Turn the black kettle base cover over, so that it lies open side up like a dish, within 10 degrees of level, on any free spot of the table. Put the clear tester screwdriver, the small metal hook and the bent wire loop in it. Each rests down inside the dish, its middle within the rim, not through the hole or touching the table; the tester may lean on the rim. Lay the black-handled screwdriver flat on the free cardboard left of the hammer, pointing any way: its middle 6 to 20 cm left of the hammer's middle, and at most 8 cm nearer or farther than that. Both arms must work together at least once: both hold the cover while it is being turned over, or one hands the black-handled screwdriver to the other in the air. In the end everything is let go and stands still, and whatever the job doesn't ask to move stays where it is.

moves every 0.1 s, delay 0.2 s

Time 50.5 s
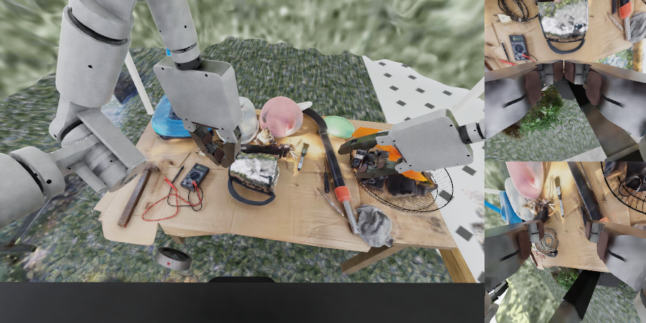C552 R598647367453581535561559447100e670506269 L488615342516599499593485467015e421572325 E500552

R520529513497523495500 L516508507498490482500
R520530513497523496500 L519509507498495480500e460542495
R517526511498519497500 L519511508498496480500e457542492
R512522508499515498500 L517511510498496480500
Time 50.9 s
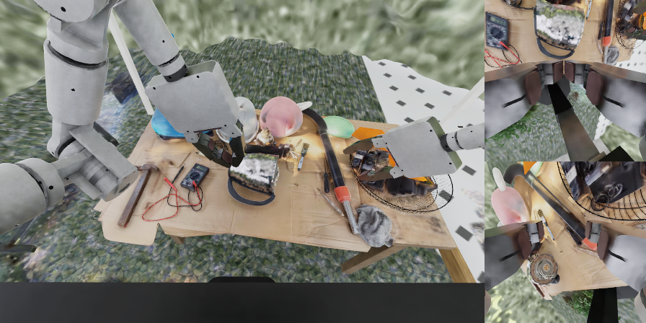C552 R609660375474586544541551425100e666505276 L496617345541591500590460483015e411585324 E500552

R505513503499509500500 L518511508497497480500
R502506501 L519511507497497480500
L518511507497497480500e477549475
L519511507497496480500e480552477
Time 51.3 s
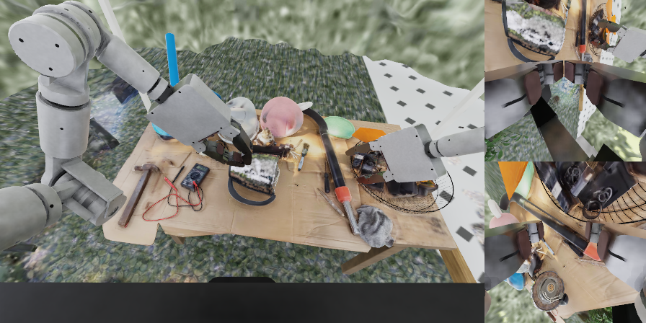C552 R612665378482587546531550419100e666509281 L503620348564577500576437488015e399603318 E500552

L518514509497496480500
L519514507497496479500
L520513504496496480500
Re496497502 L521513503496497481500
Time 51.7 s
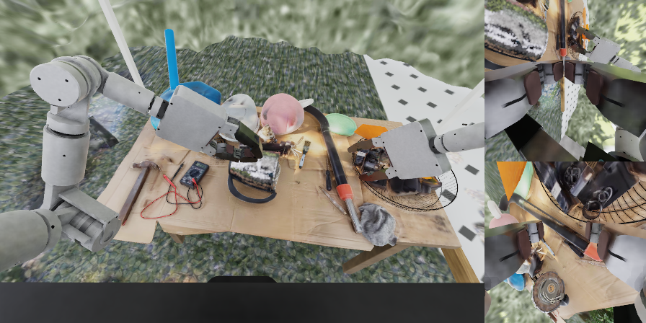C552 R613660376482587546531550419100e664504277 L512618350584554499553416493015e393619302 E500552

Re495495502 L528514490497499486500
R502500500 L534516479497500490500
L539515468498502492500
L542517462499502494500e509517467
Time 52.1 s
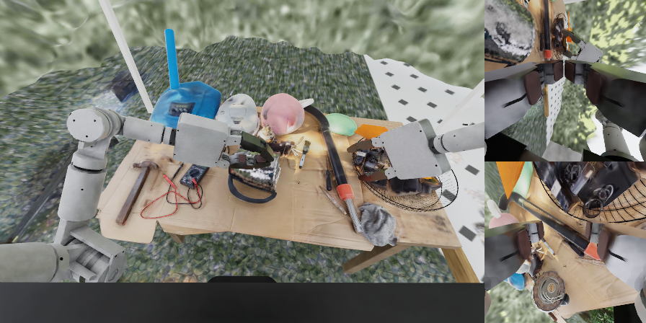C552 R612660375482587546531550419100e663503278 L523623349595531500531405498015e397634284 E500552

L544517458499502495500e505515469
L543518458499503496500
L540516462500502496500
L538513464499502496500
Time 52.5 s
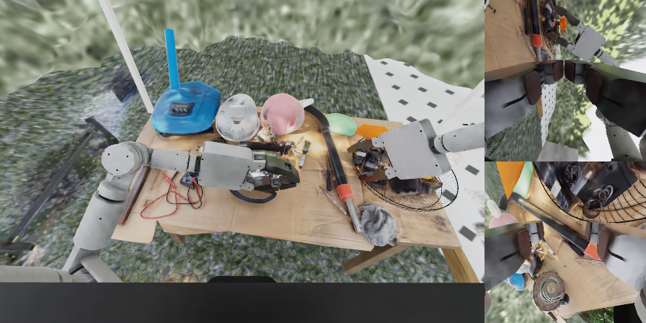C552 R612660375482587546531549419100e663503278 L544630331598521497521402498015e403642269 E500552

L526510475499502497500e492504491
L515506485e482501502
L505507493
L501503498
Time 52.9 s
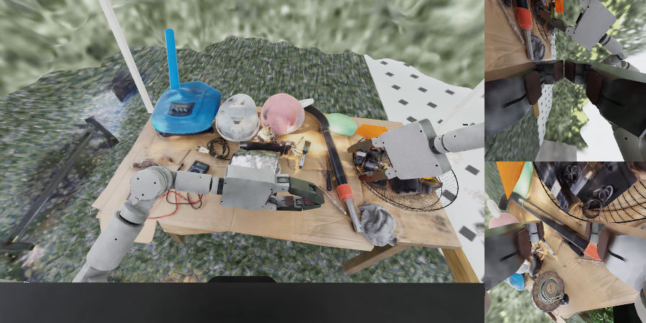C552 R612660375482587546531549419100e663503278 L556634320598517495517402499015e406645262 E500552

hold
hold
hold
E975549
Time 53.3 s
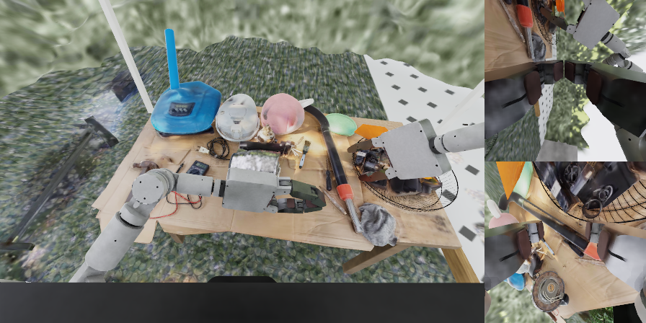C552 R612660375482587546531549419100e663503278 L556634320598517494517402498015e404645262 E503553

E975549
E929518
E859502
E787500
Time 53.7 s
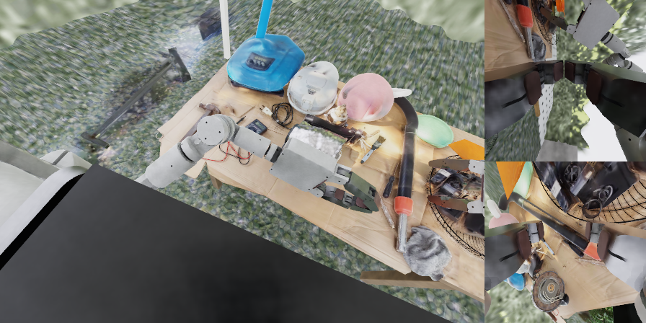C562 R662659316501587549496549413100e670501207 L589633287588517456515402492015e426643294 E530562

E716500
E644500
E572500
E518500
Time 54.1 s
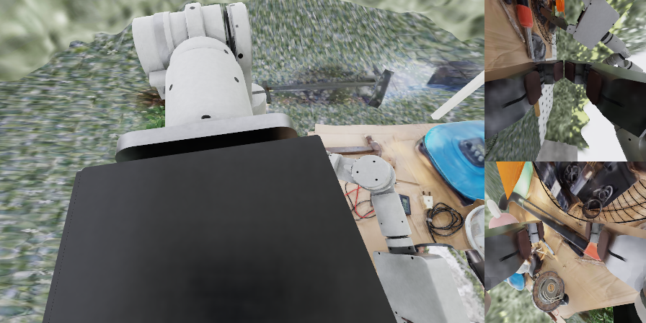C561 R655656149542587526425549456100e567499083 L591630195511517402501402483015e509640335 E584562

hold
hold
L502501506502500500500
L505501513504500499500
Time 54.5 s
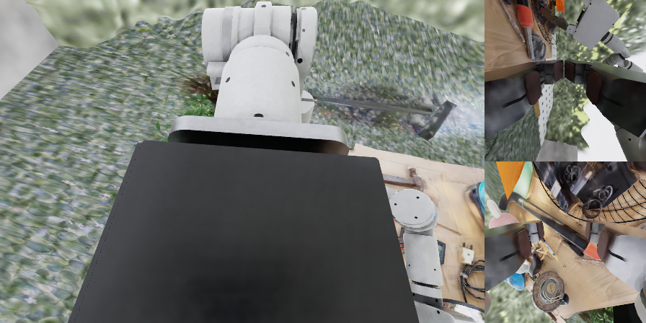C562 R625660100548587513416549478100e523503060 L576635162484517403497402483015e535645319 E595562

L512502528508501498500
L517504541512501498500e552460558
L522501549514501496500e590421602
L523508557518501495500e602375609
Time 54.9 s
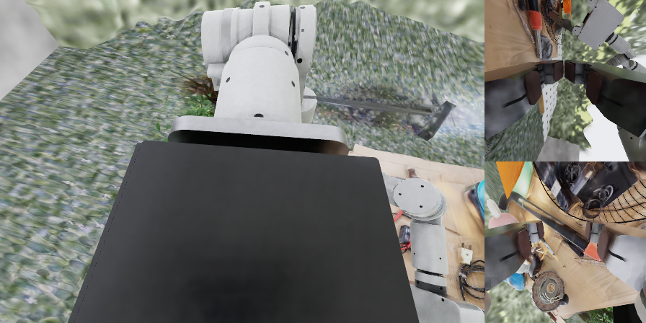C561 R628661109548587514416549477101e527503066 L582635180484527405496404473015e550632341 E595562

R500503499 L525511561519501495500e586359580
R500505498 L525508561519502494500e549400542
R501507498 L527506559518501495500
R501507499 L525501554516501496500
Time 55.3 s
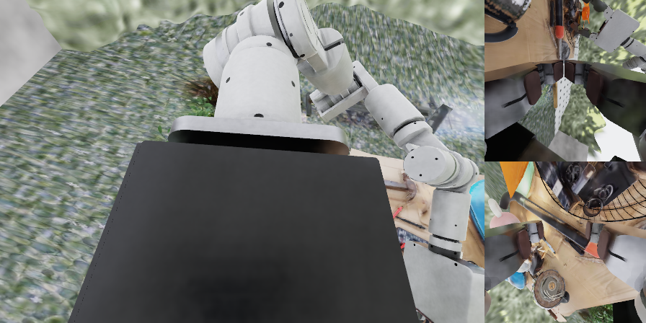C561 R628665108547587514416549477101e529508062 L590644199484549414491413452015e580599371 E595562

R500506499 L521501554515501497500
R500503499 L518500554514502498500
L513500554513502498500e499489507
L510498554512502499500e496499506
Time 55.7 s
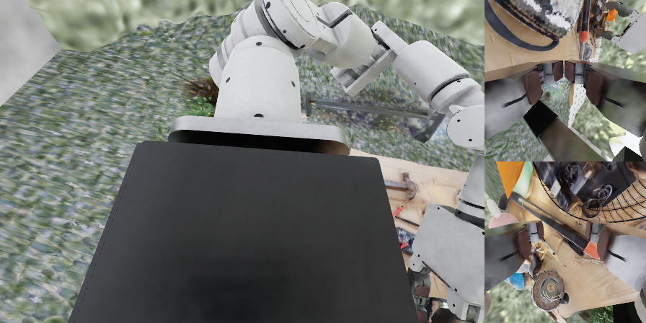C561 R628667108547587514416549477101e529509061 L598647226484571431485429431015e586578379 E595562

L504499554511502501516
L502498555511502501516
L500498557510502502513e494500508
L497497556509502502516e493507508
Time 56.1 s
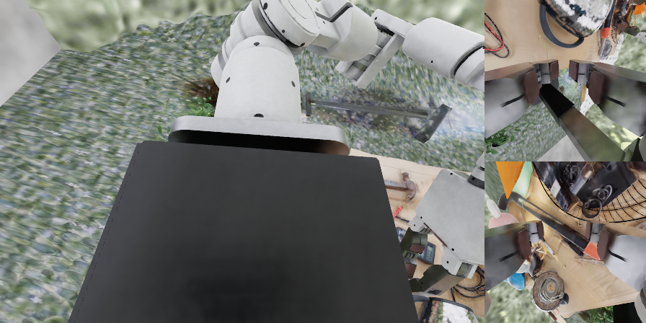C561 R628667108547587514416549477101e530510061 L600647251482582446483443420023e585574383 E595562

L494498554509502503511
L494498557509503503512
L495498557509503502510e493494511
L495498557510502502511e494497509
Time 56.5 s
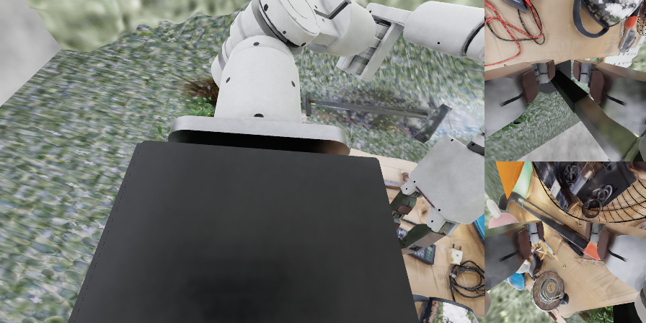C561 R628667108547587514416549477101e530510061 L598646272477587457482453414048e583572387 E595562

L494498555509502503511
L495498557509502503512
L495498557509502502511
L494498556510502502512e493496509
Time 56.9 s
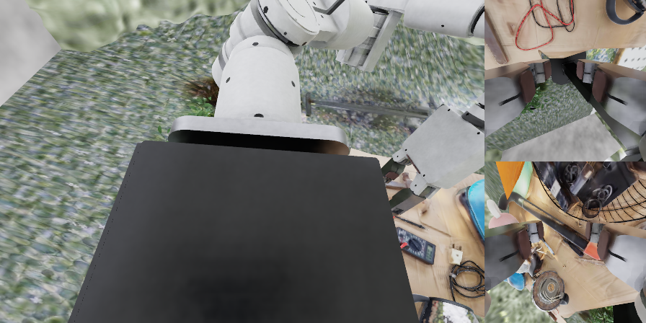C561 R628667108547587514416549477101e530510061 L595646298472592472480465409065e580568392 E595562

L494498557510502502511e494499507
L494498555509503503512
L494499557509502503510
L494498557509502502512
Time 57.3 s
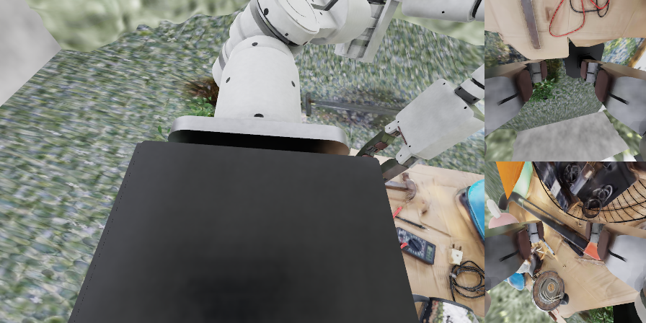C561 R628667108547587514416549477101e530510061 L593645323467594486477478405082e577565396 E595562

L493498553509502502512
L494499548508502502513e493500507
L496499533506501501500e495504504
L497500518503500501500
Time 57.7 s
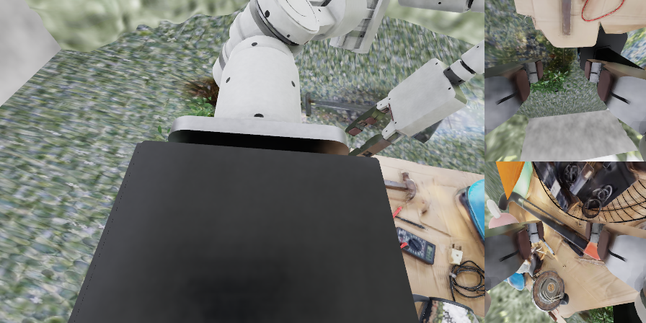C561 R628667108547587514416549477101e530510061 L590645347464593501474490404101e573562400 E595562

L499500508
L500500502
hold
hold
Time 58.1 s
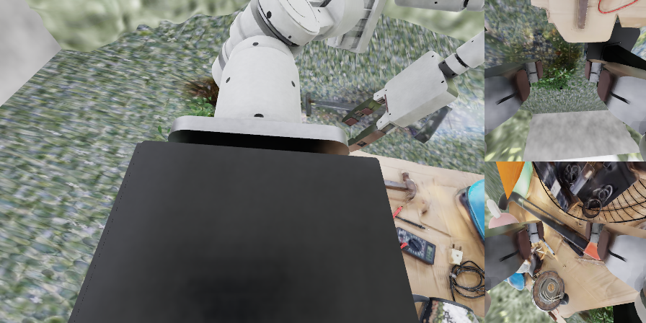C561 R628667108547587514416549477101e530510061 L589645354463593505473494404102e572563402 E595562

hold
hold
hold
hold
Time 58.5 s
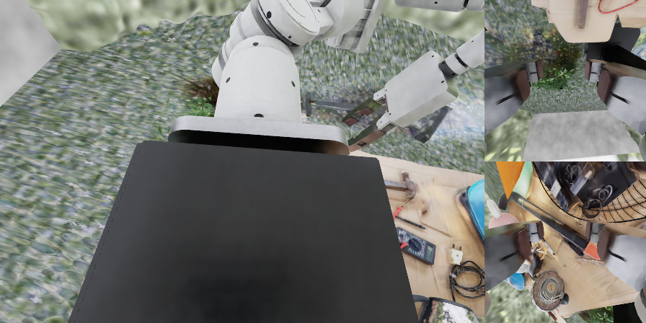C561 R628667108547587514416549477101e529508061 L589645354463593505473494404101e572563402 E595562

hold
R498494501
R496487501
R492472502
R488460503
R490454509499498500500
R492452515498497500500
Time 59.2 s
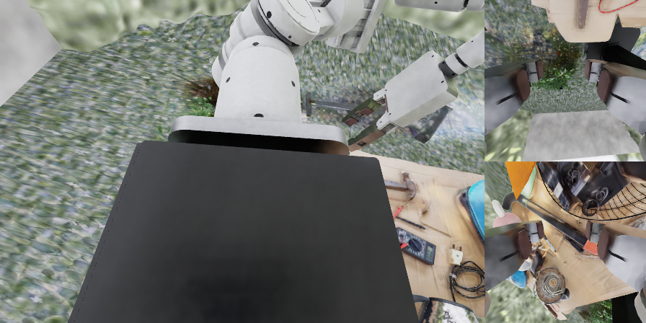C561 R624657108547587514416549477101e524499067 L589645354463593505473494404101e572563402 E595562

R497457526498493501500
R503463537498489502500
R506468542497488503500
R507471546497487503500
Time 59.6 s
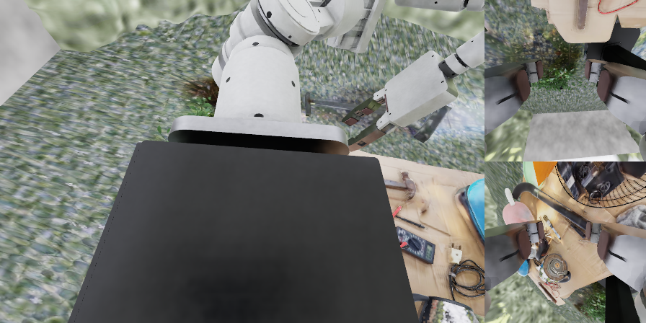C561 R621640120543589517417546468101e520482084 L589645354463593505473494404101e572563402 E595562

R506474543498487502500e506486534
R506476539499488502500e505491525
R505483526499492501500
R504491515499496500500
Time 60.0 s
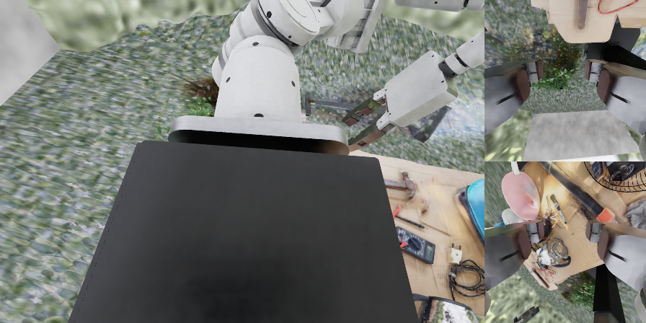C561 R624629137536590522422543454101e523474100 L589645354463593505473494404101e572563402 E595562

R501496507
R500499502
hold
hold
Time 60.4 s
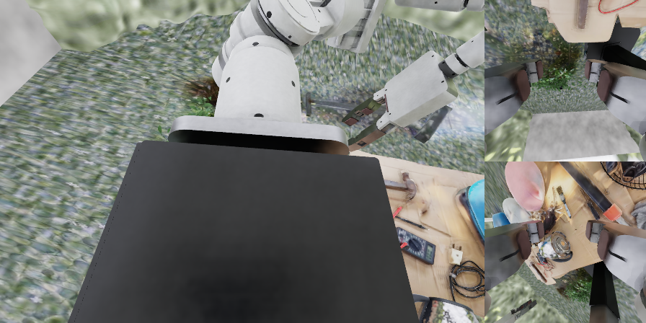C561 R625625143535591524425542449101e524473105 L589645354463593505473494404101e572563402 E595562

B499504505
B499507511
B499511516
B499513518
B498514521
B498514522
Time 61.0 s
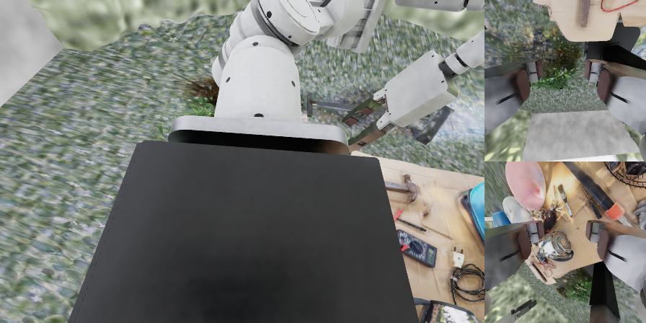C561 R626625144534591524425542449101e524473105 L589645355463593505474494404101e571563402 E595562

B498514522
B498514523
B498514523
B498514523
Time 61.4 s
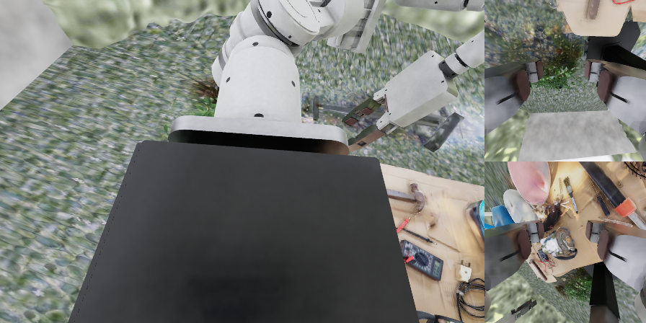C562 R629628152534591524425542448101e528475112 L591647362463593504474494404101e573565410 E595562

B498514523
B498514523
B498514522
B498514522
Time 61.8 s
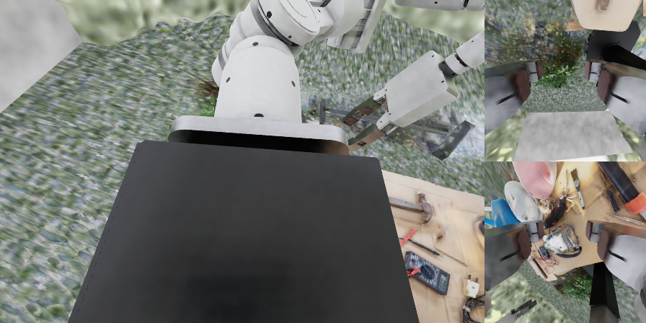C561 R625626146534591524425542448101e524474107 L588646357463593505474494404101e570564404 E595562

B499514522
B499514523
B499514523
B498514523
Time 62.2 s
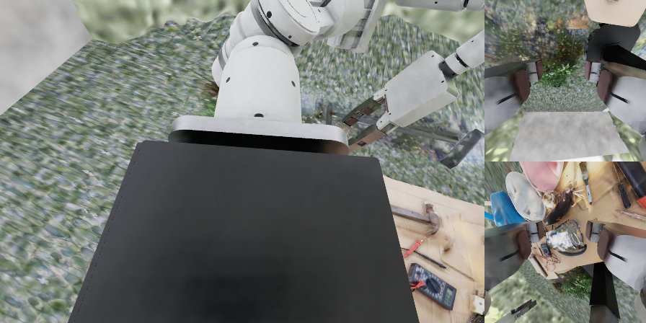C562 R629627147534591524426542448101e529475107 L590647357463593504475494403101e571565404 E595562

B498514523
B498514523
B498514523
B498514522
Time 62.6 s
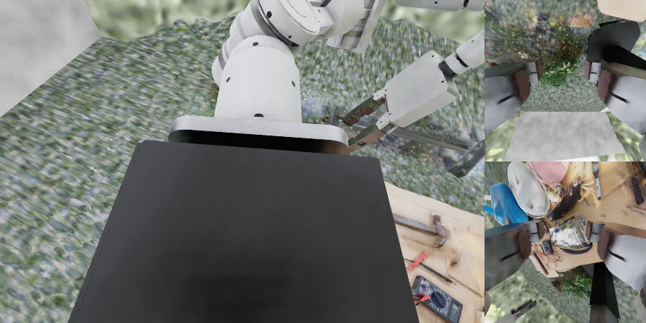C562 R625625149534591525426542447101e524472109 L585644359463593504475494403101e567562407 E595562

B498514523
B498515523
B499515523
B499515523
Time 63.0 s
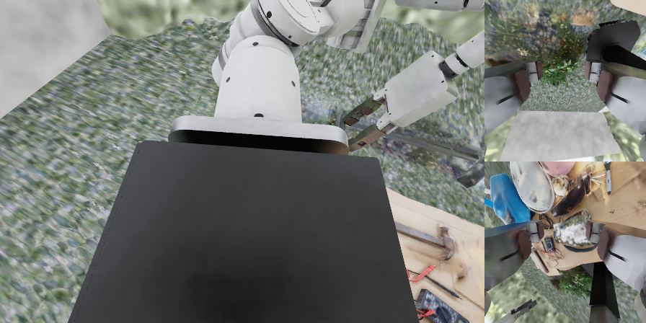C560 R627623148534591524425542448101e526471108 L589643358463593504474494404101e571561406 E595562

B499514523
B498514523
B498514522
B498514522
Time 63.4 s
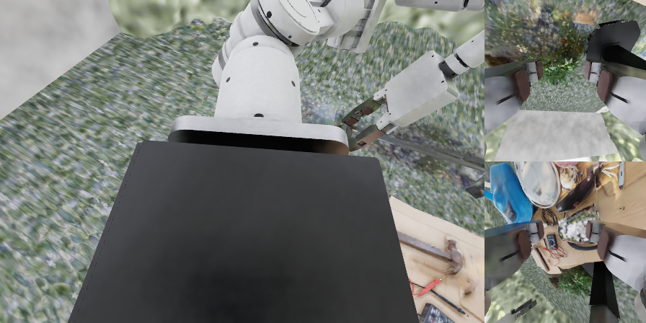C562 R626626143534591524425542448101e525474104 L589646354463593505474494404101e572564401 E595562

B498514522
B498514523
B498514523
B499514523
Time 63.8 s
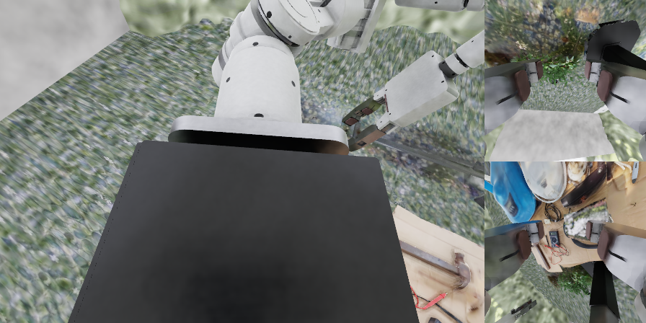C563 R628627145534591525426542447101e528475105 L588647356463593504475494403101e569565403 E595562

B499514523
B499514523
B498514523
B498515523
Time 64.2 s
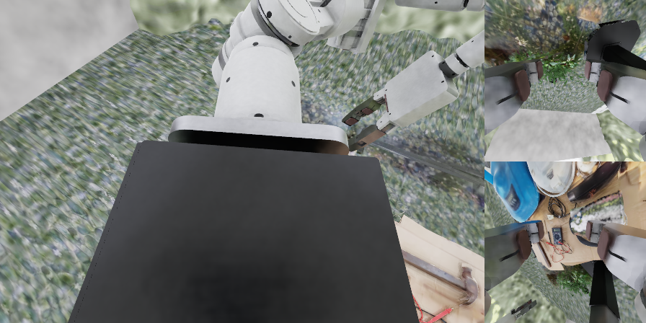C562 R627626146534591524425542448101e526474107 L590646357463593505474494404101e572564404 E595562

B498515523
B499515522
B499514522
B499514523
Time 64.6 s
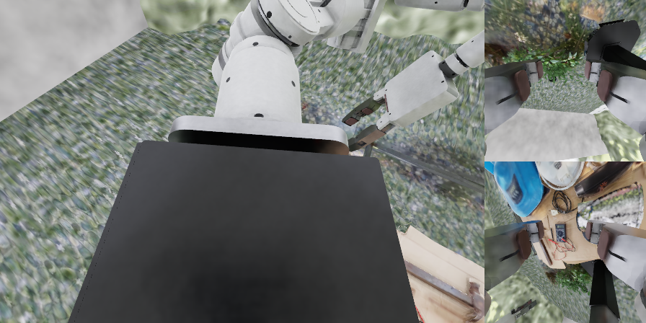C563 R624632142534591524425542448101e523479103 L586651353463593505474494404101e568569401 E595562

B498514523
B498514523
B498514523
B499514523
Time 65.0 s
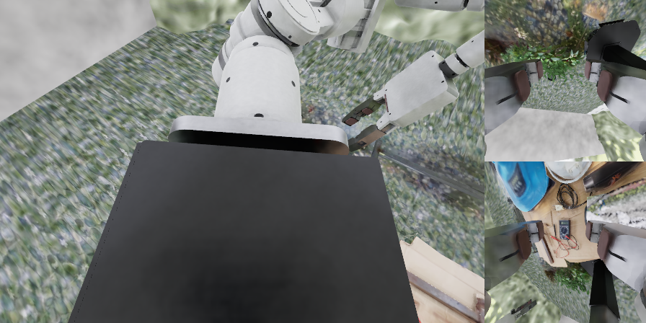C562 R628627148534591524426542448101e527475108 L590647358463593504474494403101e572565405 E595562

B496514521
B493514519
B490515518
B488515517
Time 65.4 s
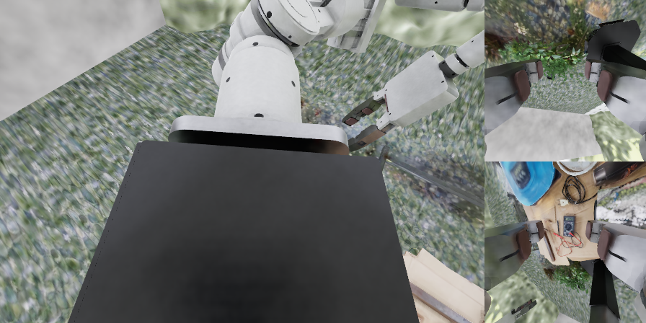C562 R633627148534591524426542448101e532475108 L594647359463593504475494403101e576565406 E595562

B488515517
B488515516
B488515516
B488515516
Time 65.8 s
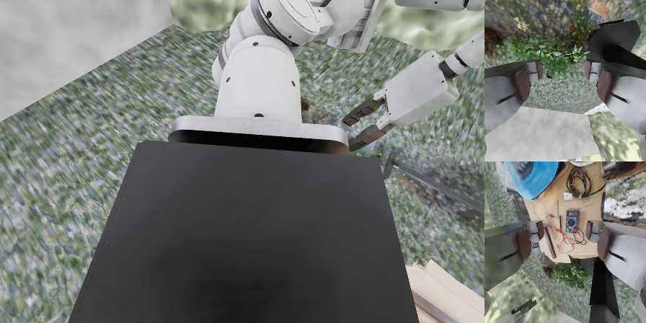C562 R622630143534591524425542448101e521478104 L585650354463593504474494404101e567568401 E595562

B488515516
B488515516
B488515516
B488514516
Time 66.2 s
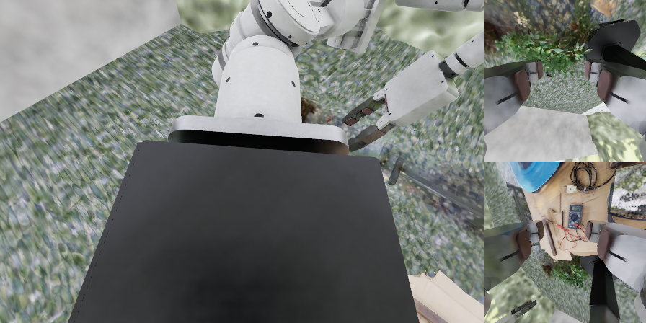C562 R626627146534591524425542448101e525475107 L588647357463593505474494404101e571565404 E595562

B488514516
B488514516
B488515516
B488515516
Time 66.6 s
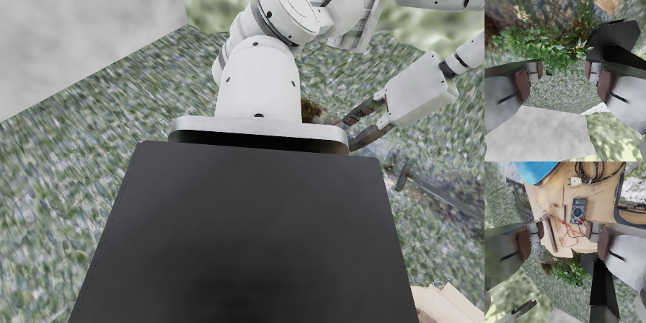C562 R625627144534591524425542449101e523475105 L588647355463593505474494404101e570565402 E595562

B488515516
B488515516
B488515516
B488515516
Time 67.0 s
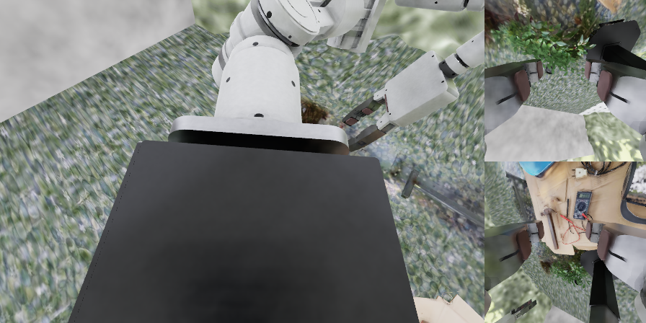C562 R626628144535591524425542449101e525476106 L591648355463593505473494404101e574566403 E595562

B488515516
B488515516
B488514516
B488514516
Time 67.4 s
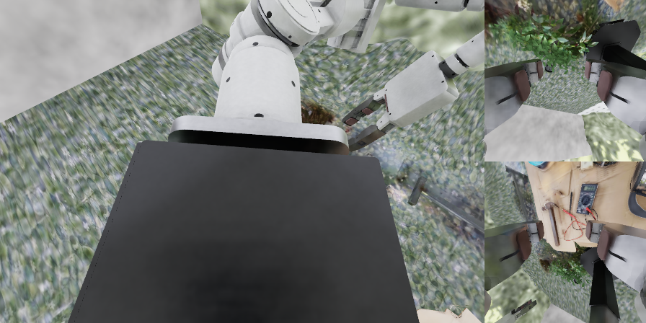C562 R628628147534591524426542448101e528476107 L590648358463593504474494403101e572566405 E595562

B488514516
B491511512
B495508507
B497504504
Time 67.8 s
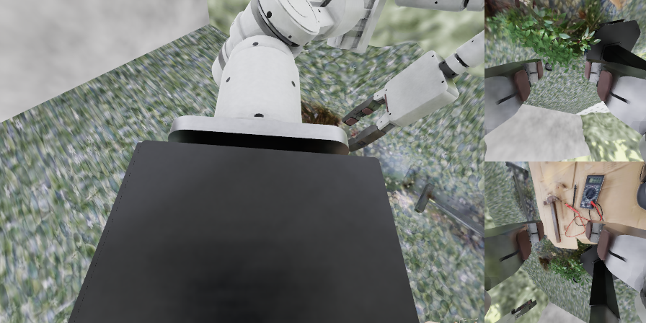C562 R622629147534591524425542448101e521477107 L585649358463593505474494404101e568567404 E595562

hold
hold
hold
hold
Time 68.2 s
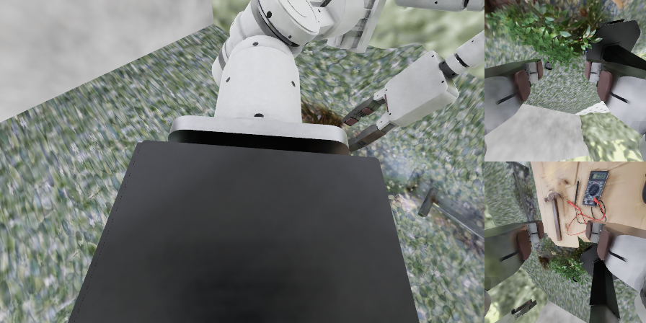C562 R623632146535591524425542449101e522479107 L587651357463593505473494404101e570569404 E595562

L503504495498501499500
R500499500 L506509490495501499500
R500498500 L512520480489501498500
R500498500 L517530471484502496500
R500497500 L519535466482502495500
